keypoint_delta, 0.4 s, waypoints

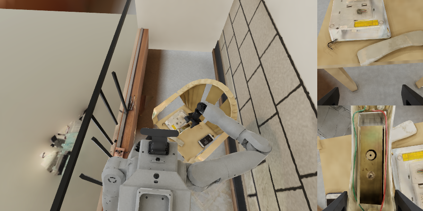R 256 1235 564, -35 88 -31, -49 11 86, 50. L -1 1347 490, 64 56 52, 59 7 -81, 69. Camera 1523, 0 86 52, 100 0 0

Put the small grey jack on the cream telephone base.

R418602524507501505510499478 L500500500503500497497499504
